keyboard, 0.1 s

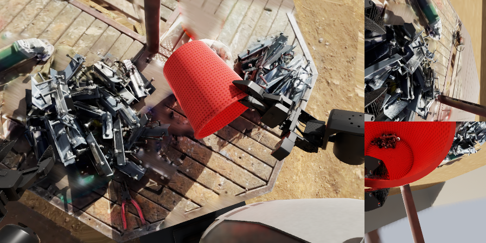R 231 580 265, -80 11 59, 9 -95 30, 12. L -329 662 99, 9 58 81, 99 0 -11, 92. Camera 859, 13 96 25, 99 -13 0

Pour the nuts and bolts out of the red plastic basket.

R> d1 f2 s2 i1 j1 x12
